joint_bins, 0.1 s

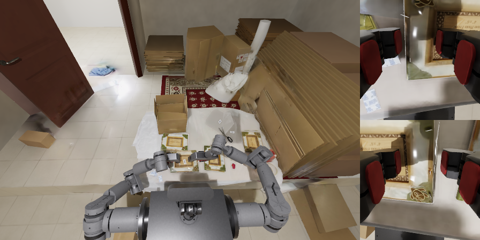R joints -22 77 30 -96 54 100 66, 460 -127 51, 31 15 -94, 5 -99 -14, 82. L joints -128 -103 157 -105 -18 115 -79, 453 74 51, 31 -16 -94, -7 -99 15, 70. Camera -81 49 1256, 64 -4 -77, -4 -100 2

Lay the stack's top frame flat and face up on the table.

127 128 128 128 128 127 128 187 128 128 128 129 128 128 128 192
